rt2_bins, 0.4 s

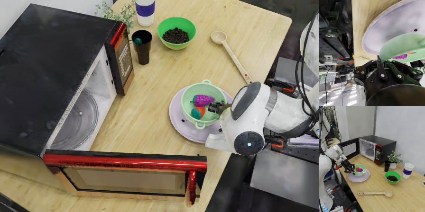R 333 100 76, 24 -70 -67, 97 18 16, 9. Camera 339 714 972, 19 -50 -84, -94 -35 0

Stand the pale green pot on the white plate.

0 128 128 117 128 129 128 255
